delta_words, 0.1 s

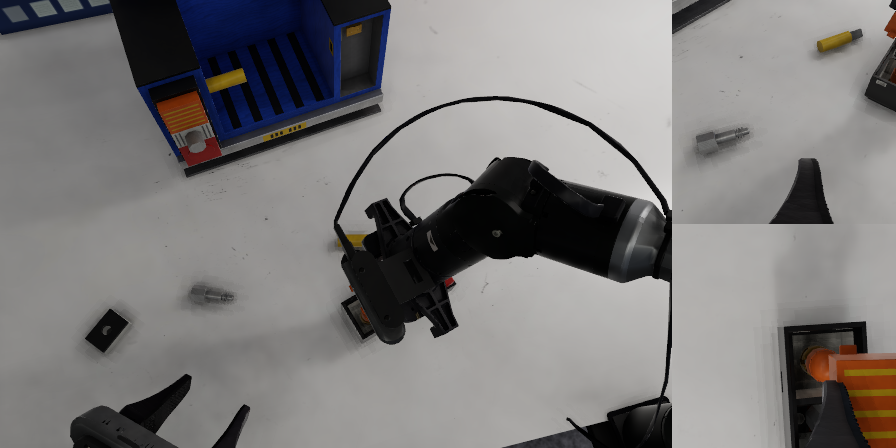R 47 573 152, -37 93 -5, -46 -14 87, 45. L -117 524 26, 38 55 75, 89 0 -45, 57. Camera 683, 0 93 37, 100 0 0

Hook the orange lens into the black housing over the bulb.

R left 1 down 7 near 7 ccw 2 close 11 L right 2 up 4 away 1 tipaway 1 open 1
